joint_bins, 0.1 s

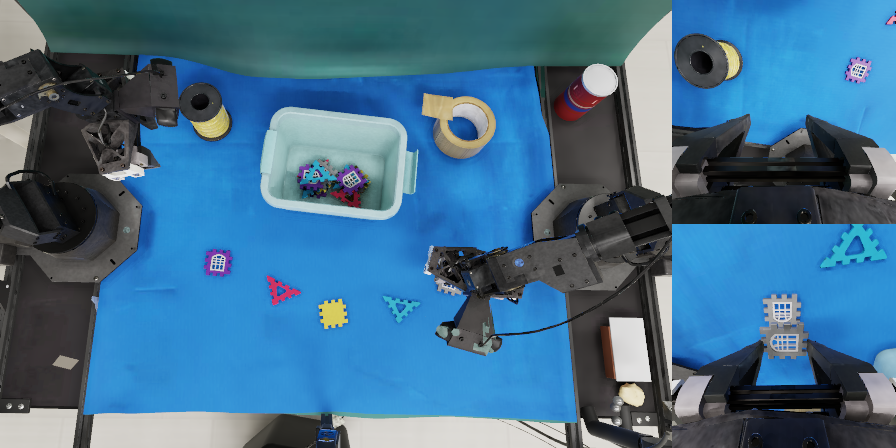R joints 20 -3 41 -3 55 -52, -78 -216 69, 7 -3 -100, 27 96 -1, 44. L joints 36 -37 45 -6 71 28, 103 296 185, 3 -20 -98, -99 -16 0, 61. Camera -158 20 819, 21 -2 -98, 1 -100 2

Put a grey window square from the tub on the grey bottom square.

128 128 128 128 129 128 155 128 128 128 128 128 128 255
